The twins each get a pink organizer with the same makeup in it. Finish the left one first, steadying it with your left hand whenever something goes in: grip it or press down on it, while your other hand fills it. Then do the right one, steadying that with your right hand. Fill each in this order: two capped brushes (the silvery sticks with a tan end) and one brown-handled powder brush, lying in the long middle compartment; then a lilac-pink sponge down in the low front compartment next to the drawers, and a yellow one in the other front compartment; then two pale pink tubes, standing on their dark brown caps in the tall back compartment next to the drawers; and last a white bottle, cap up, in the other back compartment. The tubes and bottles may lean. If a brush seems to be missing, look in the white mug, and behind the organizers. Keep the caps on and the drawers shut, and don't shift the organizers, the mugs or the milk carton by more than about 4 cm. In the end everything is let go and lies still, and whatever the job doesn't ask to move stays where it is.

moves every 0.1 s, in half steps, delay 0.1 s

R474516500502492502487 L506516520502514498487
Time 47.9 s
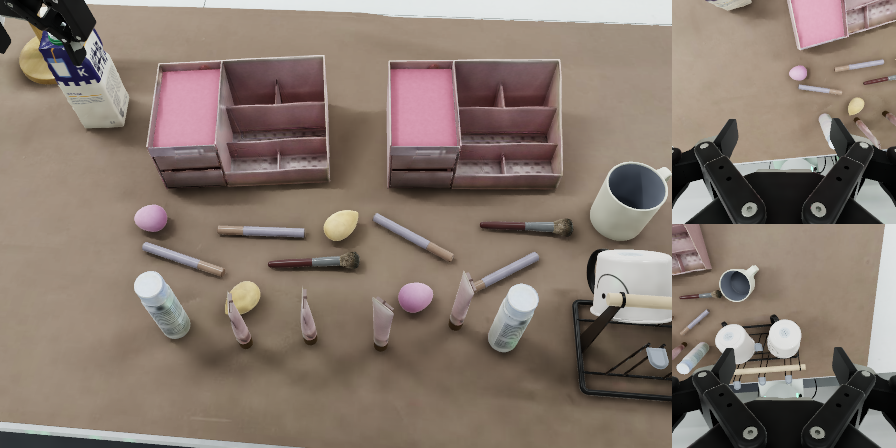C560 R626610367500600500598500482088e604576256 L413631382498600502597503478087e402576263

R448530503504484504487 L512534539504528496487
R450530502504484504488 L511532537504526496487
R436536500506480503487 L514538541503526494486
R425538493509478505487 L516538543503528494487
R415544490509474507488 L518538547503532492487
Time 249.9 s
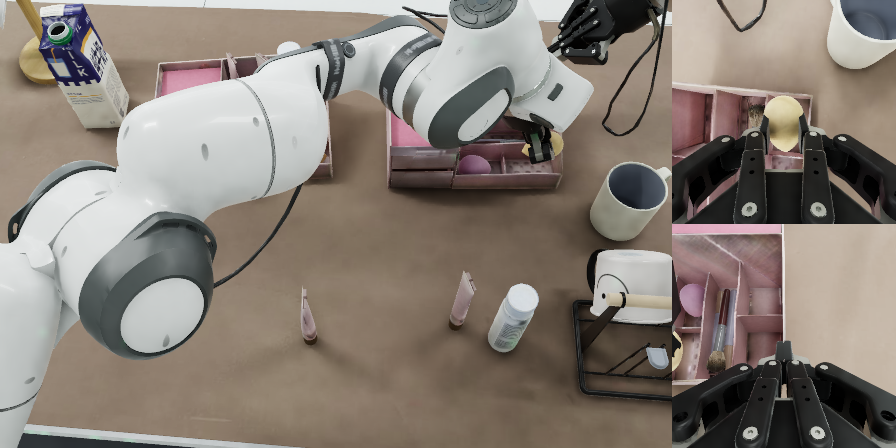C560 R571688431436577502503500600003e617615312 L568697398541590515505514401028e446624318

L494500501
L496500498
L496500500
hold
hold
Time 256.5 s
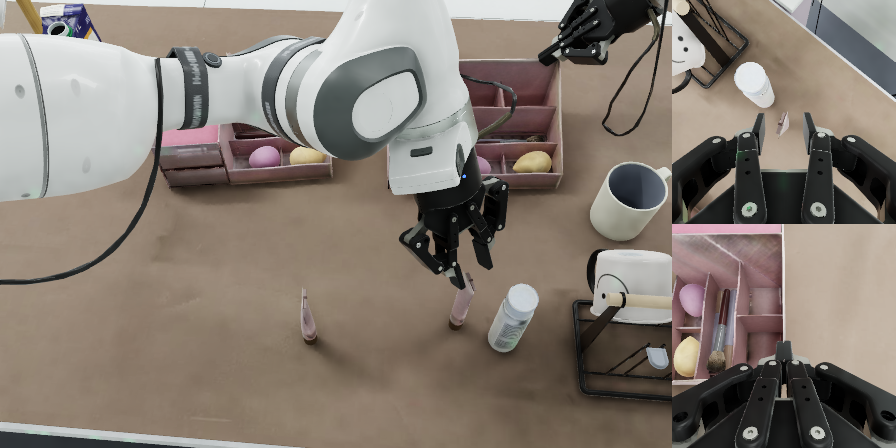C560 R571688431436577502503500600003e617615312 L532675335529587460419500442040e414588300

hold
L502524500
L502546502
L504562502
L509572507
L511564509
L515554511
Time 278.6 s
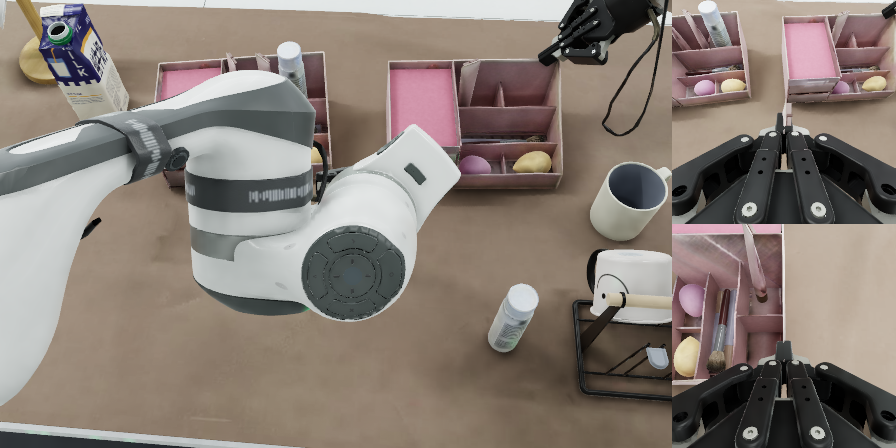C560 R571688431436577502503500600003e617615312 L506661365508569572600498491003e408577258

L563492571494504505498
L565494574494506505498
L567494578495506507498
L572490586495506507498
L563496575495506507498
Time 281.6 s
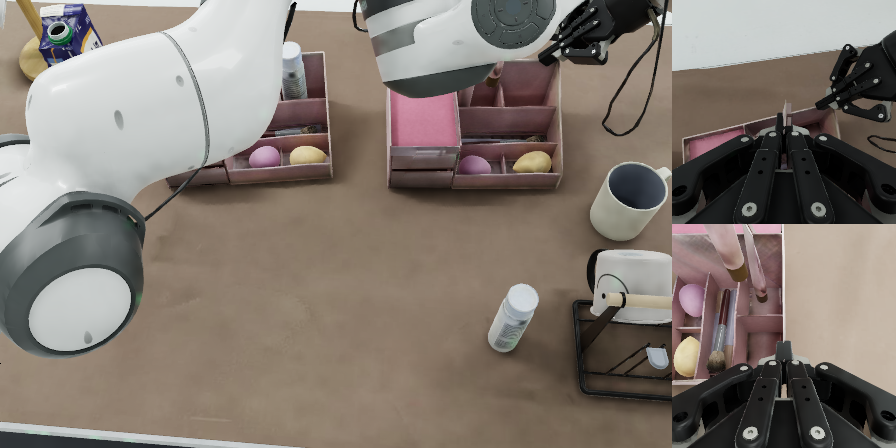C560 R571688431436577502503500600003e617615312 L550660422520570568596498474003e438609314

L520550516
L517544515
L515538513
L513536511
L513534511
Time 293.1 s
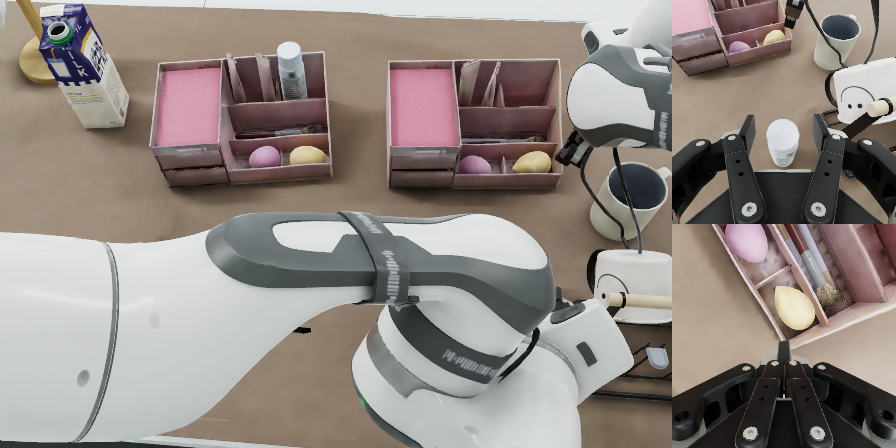C560 R574697391483598511551500586000e601582277 L548674332526564572594500466058e425582275

hold
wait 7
R498522502 L502522500
R498542502 L502542500
R498548502 L504556500
R498550500 L506564499
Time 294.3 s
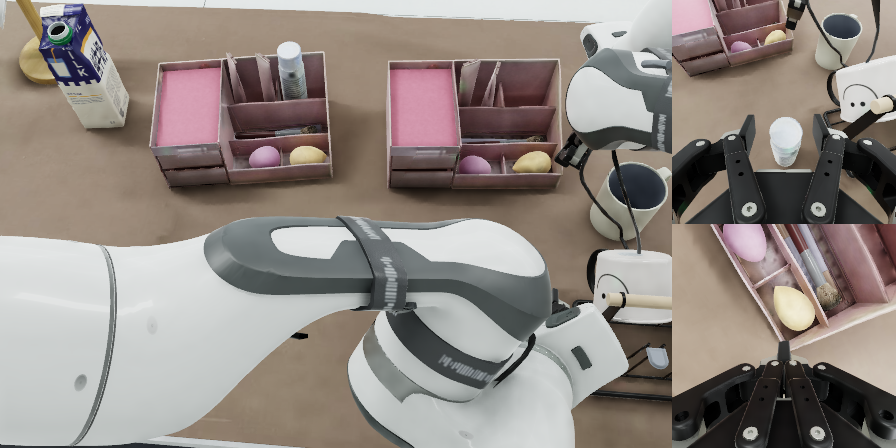C560 R574699391483598511551500586000e601583278 L547676332526564572594500466058e425582275

R498534500 L510558499
R500518500 L512546501
R500506500 L512530501
L512518501
L512510501
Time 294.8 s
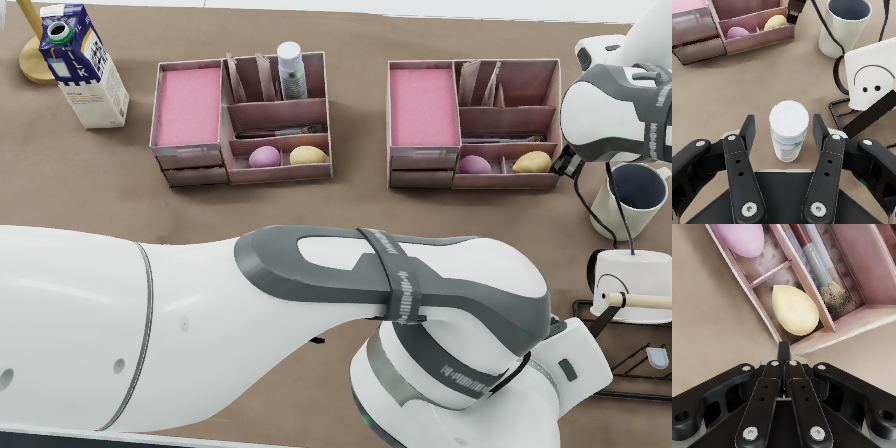C560 R574704391482598510551500586000e602584281 L547683332526565572594500465058e427583277

L512508501
L512508501500498500460
L512508501500498500460
L512506501500500500460
L510502503500500500460
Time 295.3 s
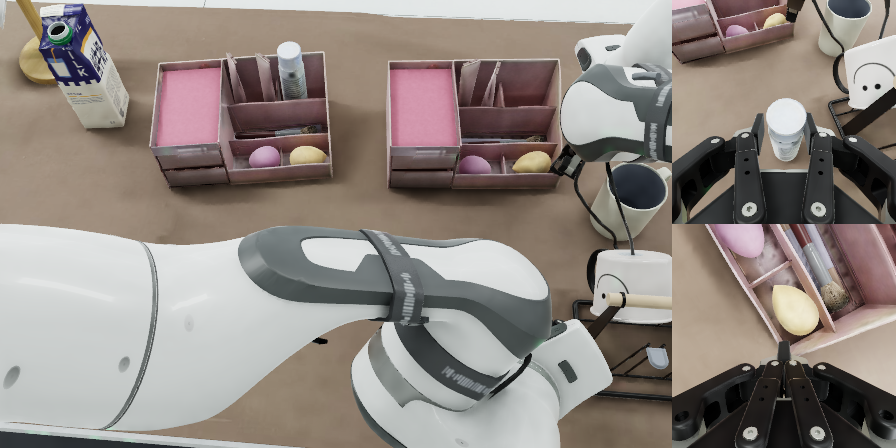C560 R574704391482598510551500586000e602584281 L547684331526565572594500465038e427584278

L506502503500498500466
L502502502500498500466
L500502502500498500466
hold
hold
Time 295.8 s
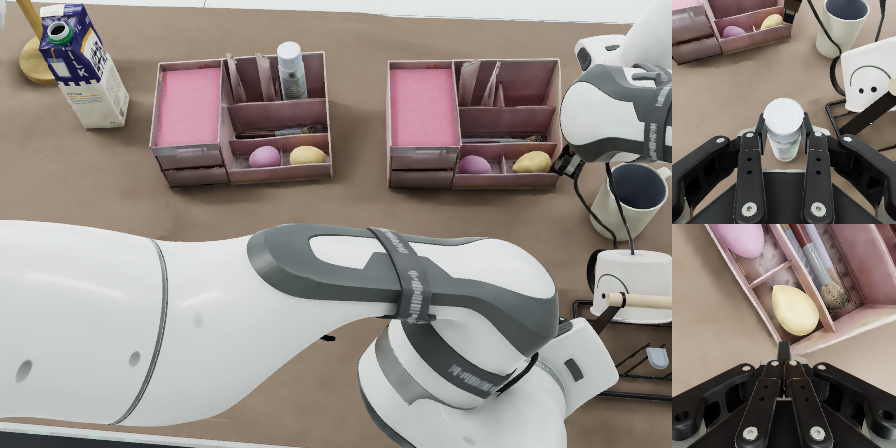C560 R574704392482598511551500586000e601584281 L548684332526564572594500466035e428584279

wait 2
R500504498 L498482500500502502490
R500506498 L496464502500504502490
R500508498 L492440519500512502490
R500510498 L487416535500520502490
R500512498 L480406544500522502490
R500512496 L469404559500522500490
R500514496 L462412564500524502490
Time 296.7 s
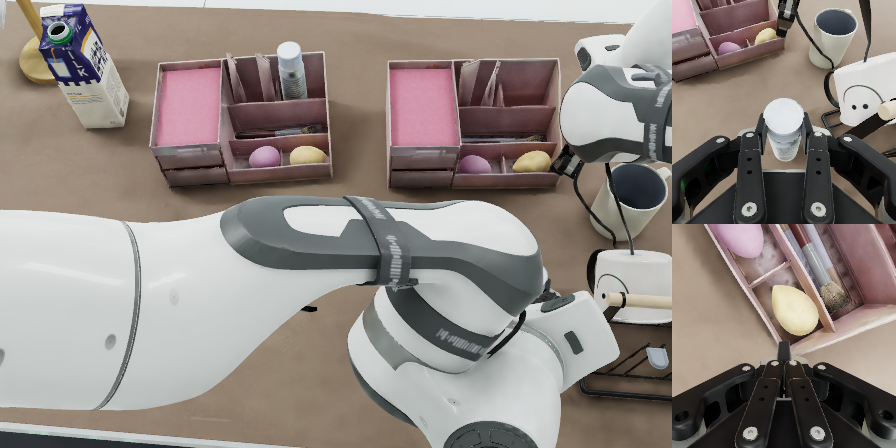C560 R574704392482598511551500586000e601584281 L550677337532564570591499459035e425583278

R500516496 L456422564500526502490
R500516496 L460442546500520502490
R500518496 L460446548500520502490
R500520496 L464446549500522502490
R500520496 L465442559500524502490
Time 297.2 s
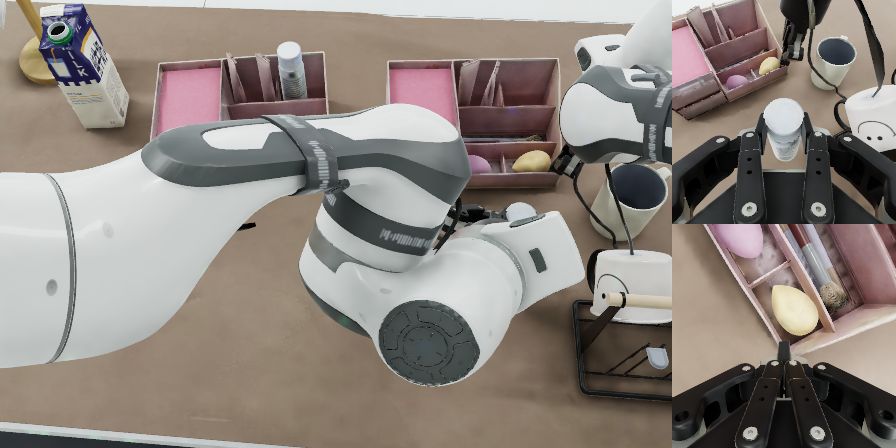C560 R574704392483598511551499586000e601584281 L546668351541565565585499447035e420581277

R500520496 L468446549502520500490
R499520494 L473444555502520500490
R499520494 L479442558502522500490
R499520494 L484436570504526500490
R499520494 L489442557504520498490
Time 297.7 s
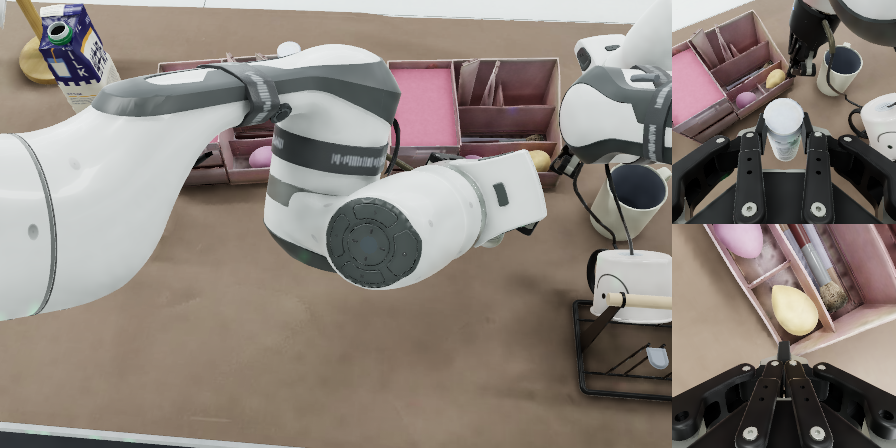C560 R574704392483598511551499586000e601584281 L542663362547566558578500437035e417581279

R499520494 L496444565504520496490
R499520494 L506446570504524496490
R499520494 L513446581504528496490
R499520494 L514452567504522496490
R499520494 L521454572505522493490
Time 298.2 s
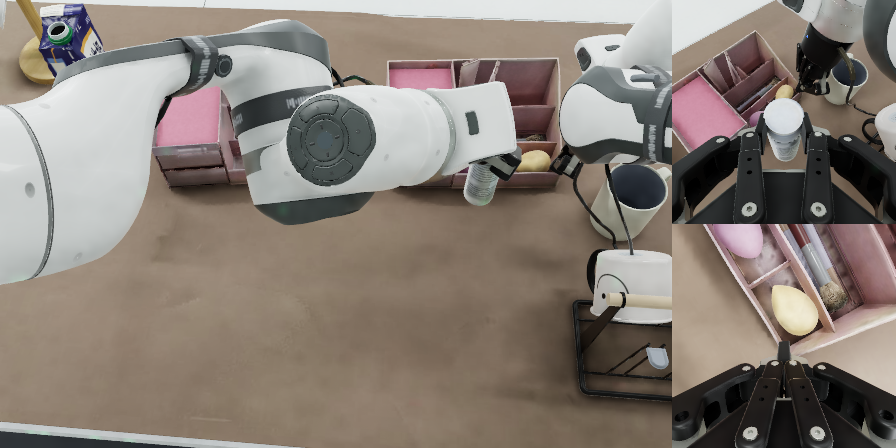C560 R574704392483598511551499586000e601584281 L540657375553567552570500428035e417582284

R499520494 L529450574505524493490
R499520494 L536444583505526491490
R499520494 L528448570503520492490
R499520494 L533452575503520494490
R499520494 L539452577502522496490
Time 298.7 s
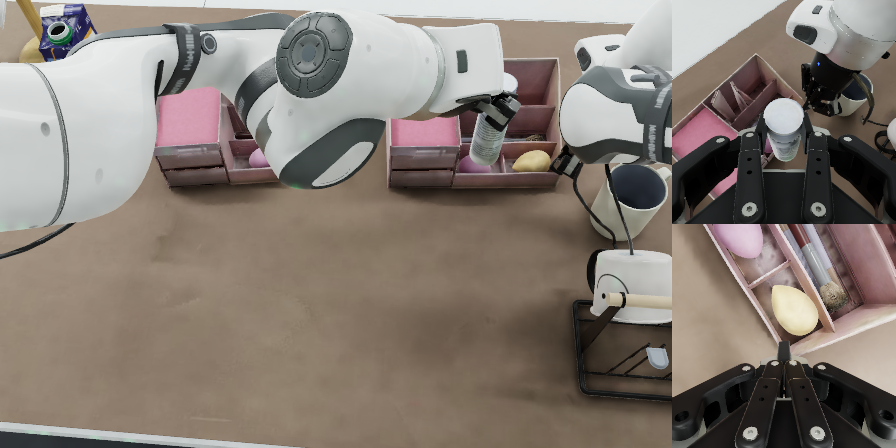C560 R574704392483598511551499586000e601584281 L543653390560566545560500420035e416587296

R499520494 L546448584502526496490
R499520494 L540452567501522494490
R499520494 L545454572501522492490
R499520494 L549456574501524492490
R499520494 L557454579501526492490
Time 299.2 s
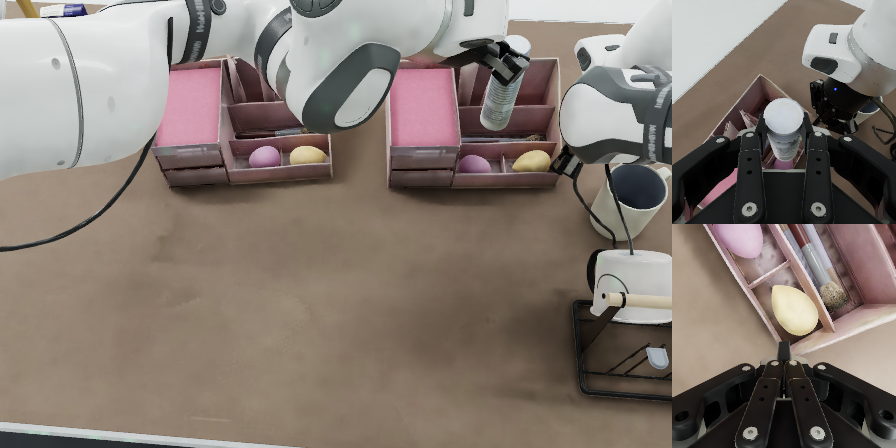C560 R574704392483598511551499586000e601584281 L549651401563567538551501414035e417594309

R499520494 L550454564501522490490
R499520494 L556460565501522490490
R499520494 L560468565501524490490
R499520494 L562468565501526492490
R499520494 L558464561503524490490
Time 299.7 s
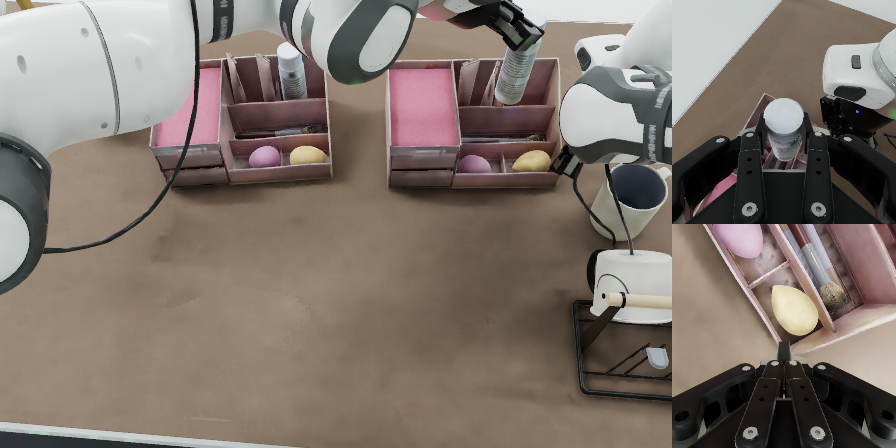C560 R574704392483598511551499586000e601584281 L556652413567568529540500408035e421607321

R499520494 L547472550503520488490
R499520494 L538478539503518488490
R499520494 L527480530503516488490
R499520494 L520474522503514490490
R499520494 L518466518503512490490
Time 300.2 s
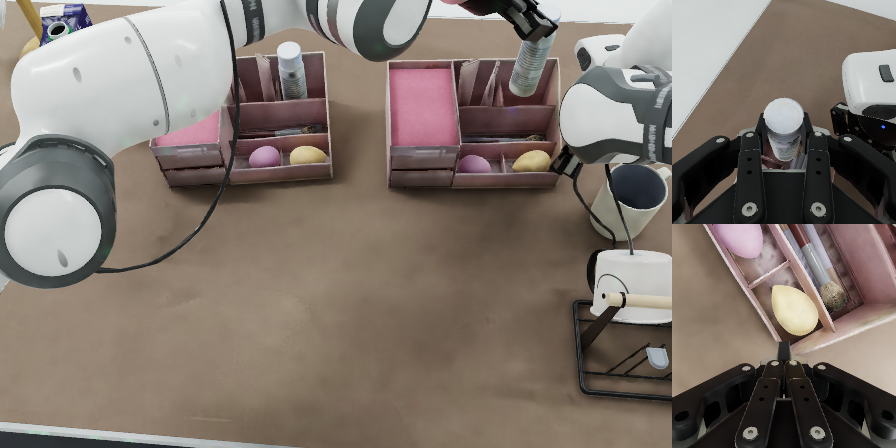C560 R574704392483598511551499586000e601584281 L562658420570568522531499405035e429621327

R499520494 L515460515505512490490
R499520494 L515458513505512490490
R499520494 L513460511505512490490
R499520494 L513462511503512490490
R499520494 L511458509503510490490
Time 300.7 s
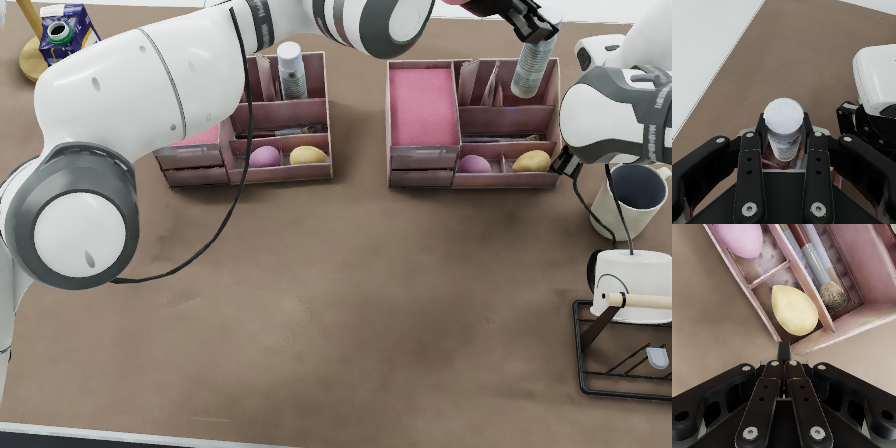C560 R574704392483598511551499586000e601584281 L564661423570568520528499404035e432626329

R499520494 L511452507503508488490
R499520494 L509446505503506488490
R499520494 L506444503503506488490
R499520494 L504444502505506490490
R499520494 L504444502505506490490
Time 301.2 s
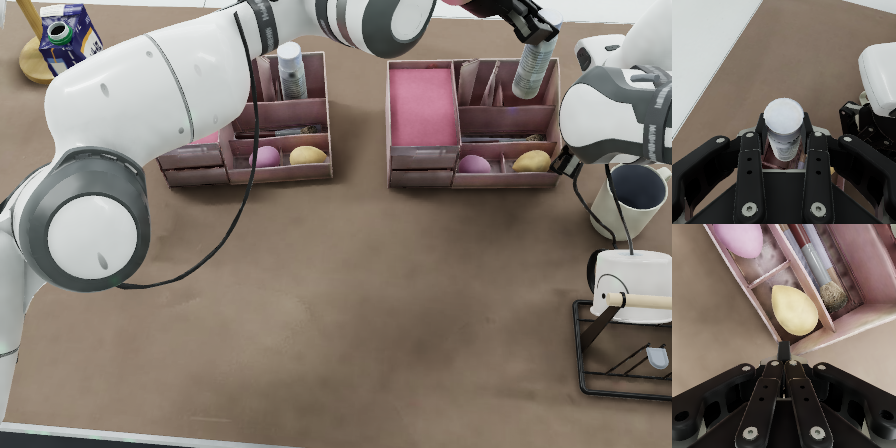C560 R574704392483598511551499586000e601584281 L565662424571568519527499404035e434629329

R499520494 L504454500503506492490
R499520494 L500470500501504494490
R499520494 L498486498
R499520494 L496498498
R499520494 L496502496
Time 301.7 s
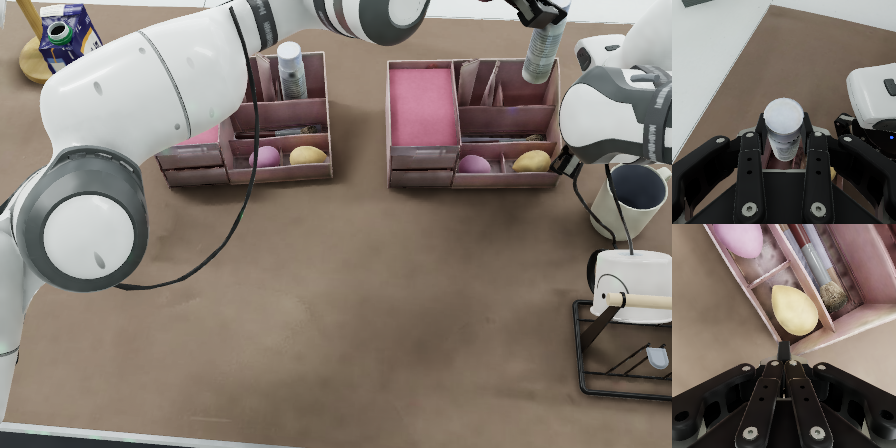C560 R574704392483598511551499586000e601584281 L566655424575564518524499403035e434629329

R499520494 L498502496
R499520494 L498502496
R499520494 L500502496
R499520494 L500502496
R499520494 L500502496
R499520494
R499520494
R499520494
R499520494
